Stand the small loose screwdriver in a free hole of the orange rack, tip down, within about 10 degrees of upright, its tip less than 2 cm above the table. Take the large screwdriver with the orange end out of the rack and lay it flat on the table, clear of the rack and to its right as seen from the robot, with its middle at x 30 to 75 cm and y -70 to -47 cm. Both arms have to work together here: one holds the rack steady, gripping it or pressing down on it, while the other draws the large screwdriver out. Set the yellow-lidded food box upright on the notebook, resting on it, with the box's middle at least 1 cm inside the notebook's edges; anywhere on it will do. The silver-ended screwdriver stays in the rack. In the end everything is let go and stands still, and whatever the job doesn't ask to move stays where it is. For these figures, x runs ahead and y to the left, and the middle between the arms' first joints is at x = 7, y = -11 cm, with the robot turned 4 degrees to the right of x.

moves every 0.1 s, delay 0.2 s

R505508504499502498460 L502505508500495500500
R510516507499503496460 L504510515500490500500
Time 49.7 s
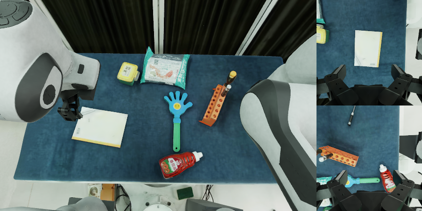C568 R566646297499600500493500400085e560559180 L446642309498600501490501400085e435558190

R518527513498506493460 L508518526499482500500
R526538516497508490469 L511526534498477500500
R523535513496507491484 L510524529497482499500
R524538514495507490494 L512527533496481498500
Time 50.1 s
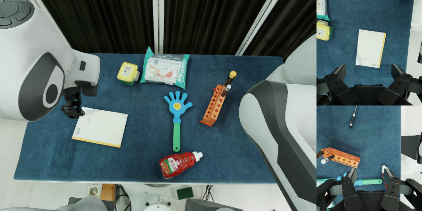C568 R568649299502600501489502401042e560557183 L447644313498600504503504400085e436557193

R525539516495508490500 L512527536496478498500
R521531513496506491500 L510521530497482498500
R522534515496507491500 L511523532497480498500
R525537516496507490500 L513524535497478498500
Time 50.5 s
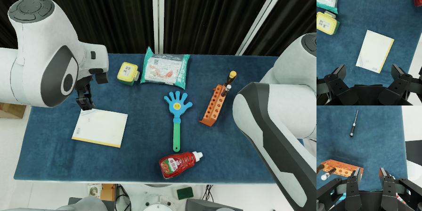C568 R574658303509600498483500401036e559554192 L449651321498600502521502402085e438553205

R521529514497506491500 L511520528498482498500
R522533516496506491500 L512523531498481498500
R523536518496507491500 L513526534498478498500
R519529516497506492500 L511522528498482498500
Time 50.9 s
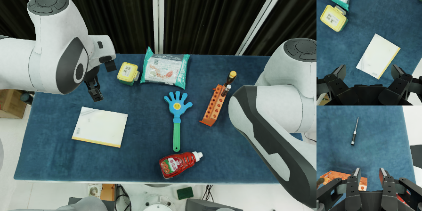C568 R579667306516599495477499403036e559552203 L451656329498600501538502408085e440551216

R521534517496506492500 L512526531497480498500
R523537519496507491500 L513530534498478498500
R519530516497506493500 L511525529498482498500
R519535518497506493500 L511529531498481498500
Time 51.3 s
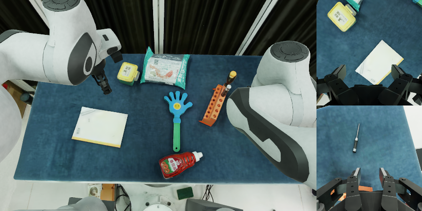C568 R585675309523597492471499404036e560551214 L454661336498600501556501417085e441551226

R521538519497506492500 L511532534498479499500
R517531516497505493500 L509526528498482499500
R517536517497506493500 L509531531498482500500
R519539518497506493500 L508535533499480500500
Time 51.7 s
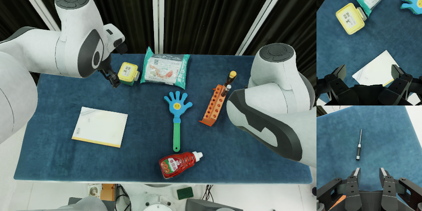C568 R590683313529595489466499406036e563551225 L457668344500600500570500429085e441551238

R517533516498505494500 L506530529499483500500
R517536516498505494500 L507534530499482500500
R519538516498505494500 L508537532499480501500
R517533514498505495500 L507532528499483501500
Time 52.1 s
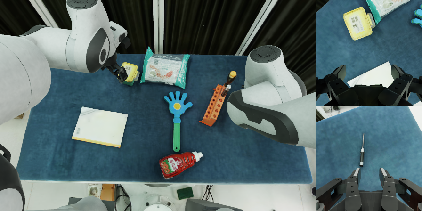C568 R594691316534593485461499408036e566553237 L459675351501600500582499442085e441554249

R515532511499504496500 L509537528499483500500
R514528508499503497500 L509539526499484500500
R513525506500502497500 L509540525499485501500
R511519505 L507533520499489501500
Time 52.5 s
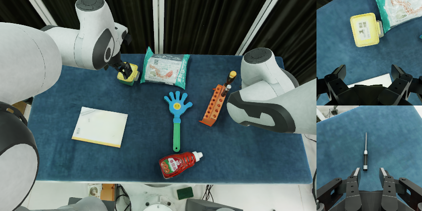C568 R598699318537591482457499409036e569556246 L460683358502600500591498458085e441558259

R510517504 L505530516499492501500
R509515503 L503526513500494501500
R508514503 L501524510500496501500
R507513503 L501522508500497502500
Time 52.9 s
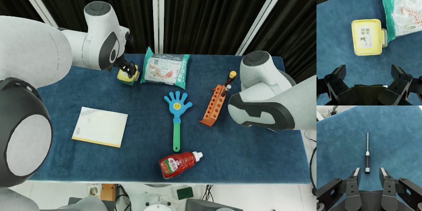C568 R600702318538591481457500410036e571558249 L462691361502600500594498466085e441561266

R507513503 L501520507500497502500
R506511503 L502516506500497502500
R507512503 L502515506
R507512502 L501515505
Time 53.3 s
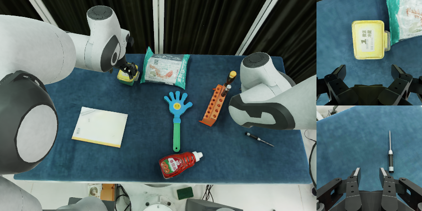C568 R600704318538591481457500410036e571559250 L462696362502600500595498469085e441563269

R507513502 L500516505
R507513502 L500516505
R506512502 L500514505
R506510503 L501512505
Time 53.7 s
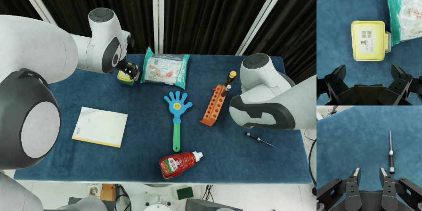C568 R601705318538591481457500410036e572559251 L462698363502600500595498469085e441564271

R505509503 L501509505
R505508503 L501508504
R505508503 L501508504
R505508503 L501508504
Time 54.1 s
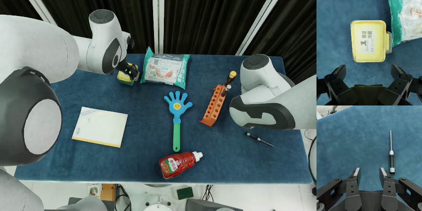C568 R601705318538591481457500410036e572560252 L462699363502600500595498469085e442565271

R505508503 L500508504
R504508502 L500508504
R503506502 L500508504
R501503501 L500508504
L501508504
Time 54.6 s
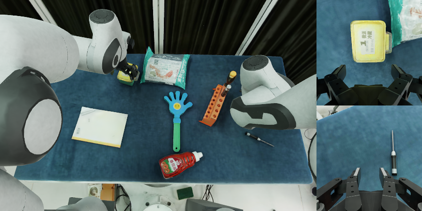C568 R602707318539590482456500410036e573560253 L462699363502600500595498469085e442565272

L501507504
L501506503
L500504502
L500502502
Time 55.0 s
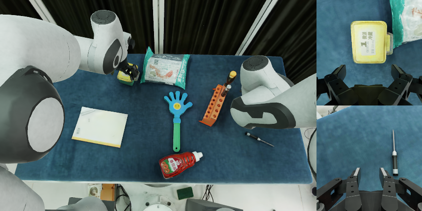C568 R602708319538590481456500410036e573561254 L462700363501600500595499470085e442565272

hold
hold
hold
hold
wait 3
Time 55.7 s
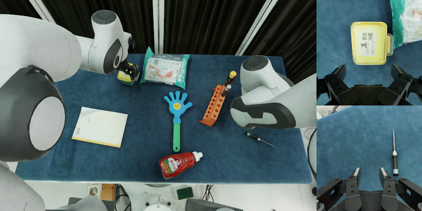C568 R602708319539590482456500410036e573561254 L462700364501600500595499470085e442566273

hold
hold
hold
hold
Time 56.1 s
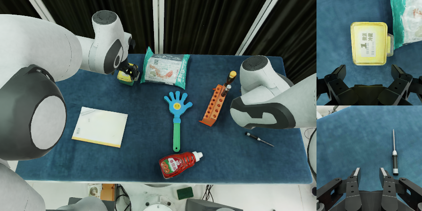C568 R602708319539590482457500410036e573561254 L462701364501600500595499470085e442566273

R497499491499500498500 L500503499
R493499483498501497500 L501507499
R487498470497501495500 L501512499
R482497459496501494500 L502517500500499500500
R482498456496501494500 L501519500
R484498457497500494500 L501520500
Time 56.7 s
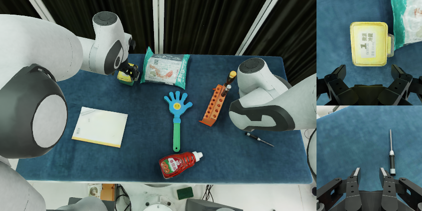C568 R600709315541589480456500410036e572560253 L463703364500600500595500470085e442567275

R494503467498500495500 L500520500
R501507476498500497500 L500518501
R504506485 L500513501
R506508491 L500510502
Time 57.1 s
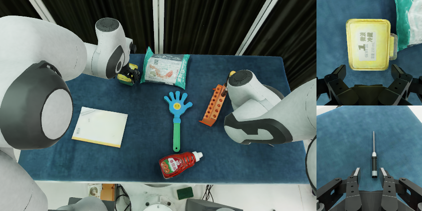C568 R597711305545587478455500411036e571559251 L463709363500600499596499471085e443569278

R507511494 L501507502
R506513494 L500506502
R504516493 L500505501
R503517493 L500505501
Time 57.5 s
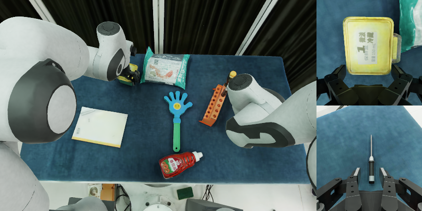C568 R599711304546586478456501410036e571559251 L463712363500600499596499471085e443571280

R503518494 L500505501
R504517494 L500505501
R503515495 L500504501
R503512496 L500502501
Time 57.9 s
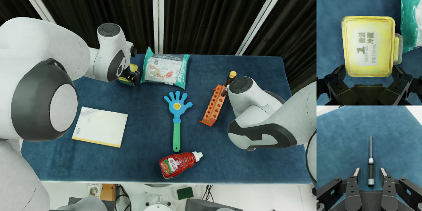C568 R600714302546586478456501410036e572560253 L463713363500600499596499471085e443572280

R502510498
R501508499
R501508499
R501508499
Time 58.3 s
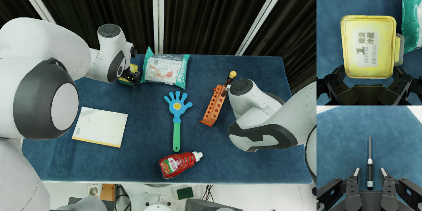C568 R601716302546586478455500410036e573561254 L463714364500600500596499471085e443572281

R501508499
R501508499
R501508499
R501507499
R501505500
R500502502
R499500503
R499500503
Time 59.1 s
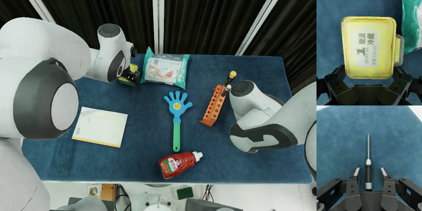C568 R601717301545586477455499411036e573562255 L463714364500600500596499471085e443572281

R499500503
R499500503
R499500503
R499500503
R499500503
R499500503
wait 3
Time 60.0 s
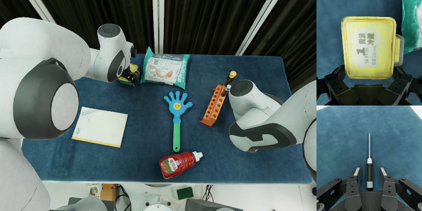C568 R601717302545586477455500411036e573562256 L463714364500600500596499471085e443572281

hold
R500500499500500500464 L500500500500500500460
R500500499500500500464 L500500500500500500460
R500500499500500500466 L500500500500500500460
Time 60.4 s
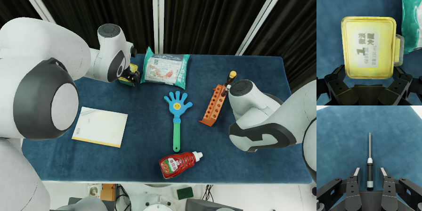C568 R601717302545586477455500410034e573562256 L463714364500600500596499471083e443572281

R499501496500500500482 L500500500500500500460
R499499495500500500490 L500501499500500500460
R499499495500500500490 L500500499500500500460
R499499495500500500490 L500500499
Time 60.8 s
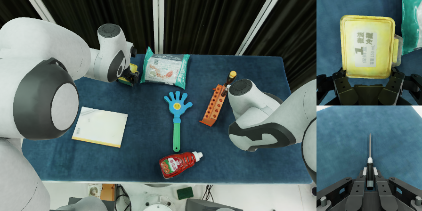C568 R601717302546586478456500410010e573562256 L463714364500600500596499471067e443572281

R499499495 L500500499
R499499495 L500500499
R499499495 L500500499
R499499495 L500500499
R499499495 L500500499
R499499495 L500500499
R499499495 L500500499
R499499495 L500500499
R499499495 L500500499
R499499495 L500500499
R499499495 L500500499
R499499496 L500500499
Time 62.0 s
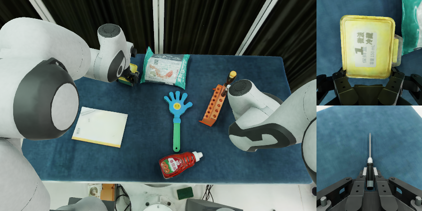C568 R601717302546586478456501410010e573562256 L463714364500600500596499471067e443572281

R499499497 L500500499
R500499498
R500499498
R500499498
R500498498
R500498498
R500499498
R500499499
hold
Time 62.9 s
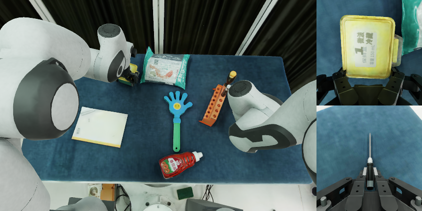C568 R601717301546586478456500410010e572561255 L463714364500600500596499471067e443572281

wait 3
R498483501501501504490 L499492497
R497468502503500507490 L498483495
R493450506506500514490 L496471488
R491435510510499519490 L493460483
R489430513513499522490 L490456475499501499490
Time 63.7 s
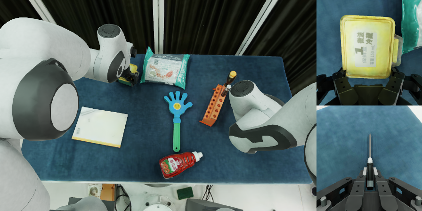C568 R599714301541588478455499411010e571559249 L462713363500600500596500471067e443571279

R488431512514499523490 L487457468
R489448508511498516490 L489467472
R487455508511498517490 L488475467498502498490
R483460510511498519490 L487481463498503498490
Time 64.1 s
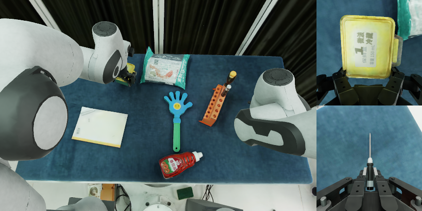C568 R596696305521597489455499411010e568552232 L460703357499600501596501471067e442565271

R480460514512498523490 L486487457498503498490
R478458517513498525490 L484489455499503497490
R474457518513497525490 L484489455500503497490
R471457520513497526490 L483489455501504497490
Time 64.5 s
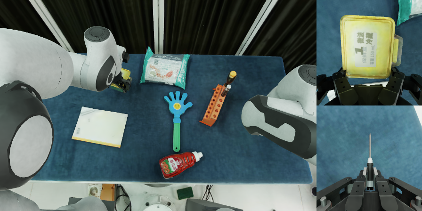C568 R592687308501600500454500411010e565551220 L455701346498600499595501469067e441559262

R469459522514497526490 L483489456501504497490
R468461525514496527490 L484489456501504498490
R468464527515496527490 L484489457501503498490
R468465528515496527490 L484489458501503498490
